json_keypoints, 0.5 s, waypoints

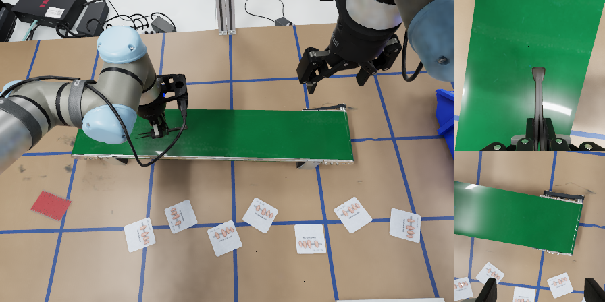R 495 -202 360, 6 -1 -100, 12 -99 2, 87. L 546 173 130, -1 -1 -100, -99 -15 1, 11. Camera 173 -22 811, 41 4 -91, -2 -100 -5
{"right": {"points": [486.9, -201.1, 479.4, 488.3, -149.3, 358.7, 500.9, -255.5, 360.6]}, "left": {"points": [546.6, 174.6, 250.1, 530.3, 171.0, 130.2, 561.3, 175.6, 129.9]}}

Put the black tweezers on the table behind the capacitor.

{"left": {"points": [634.2, 372.1, 240.2, 623.5, 370.0, 120.3, 643.4, 371.8, 120.2]}}
